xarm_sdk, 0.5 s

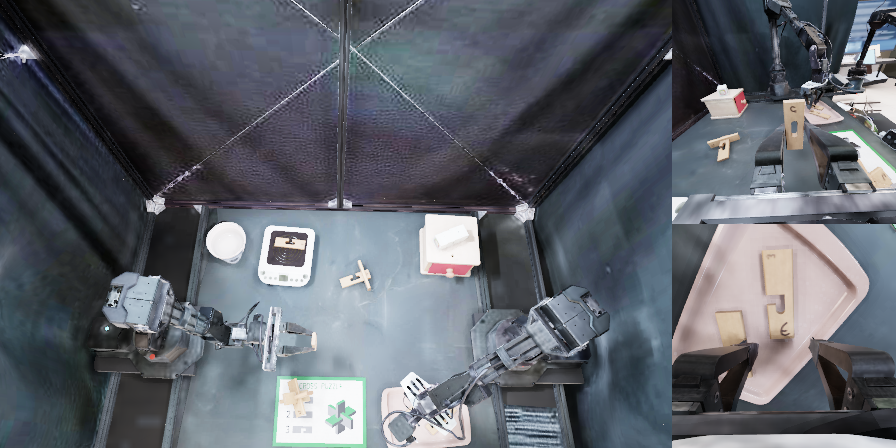R -150 -219 46, -1 0 -100, 77 64 -1, 49. L -20 66 152, -6 -100 1, -100 6 -1, 28. Camera -222 7 1257, 43 0 -90, 2 -100 1
right.set_servo_cartesian([-149.6, -219.5, 46.2, -179.6, -0.6, 129.8])
right.set_gripper_position(633)
left.set_servo_cartesian([-20.0, 66.1, 152.2, -22.8, -89.2, 109.3])
left.set_gripper_position(369)

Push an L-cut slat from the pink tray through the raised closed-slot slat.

right.set_servo_cartesian([-152.2, -220.7, 44.3, -179.5, 0.0, 130.7])
right.set_gripper_position(649)
left.set_servo_cartesian([-20.2, 67.3, 150.4, -35.4, -89.2, 121.8])
left.set_gripper_position(0)
